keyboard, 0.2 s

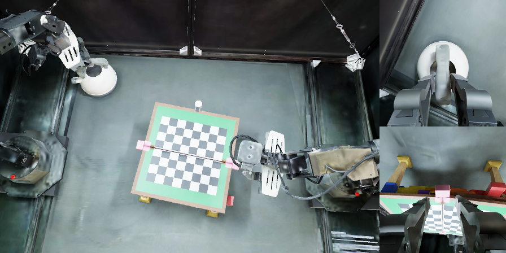R 162 765 173, -48 86 18, -20 9 -97, 34. L -302 794 509, 23 97 9, 42 -2 -91, 23. Camera 924, 1 94 35, 100 -1 0

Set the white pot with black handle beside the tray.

L> d30 r27 i1 e3 x23
